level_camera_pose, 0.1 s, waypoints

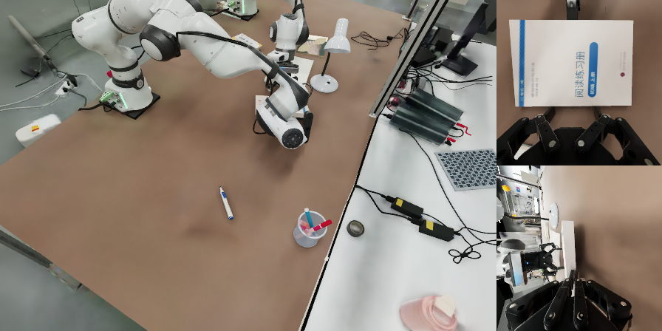R 196 811 862, 7 54 84, -5 84 -54, 7. L 204 860 1048, -2 92 -38, -100 0 5, 88. Camera 862, 5 80 59, 100 -6 0
R549703465507554584495584446007 L551715512498592462400500505088

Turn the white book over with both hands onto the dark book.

R549701469504545589498589455009 L551714510498591458400500505088
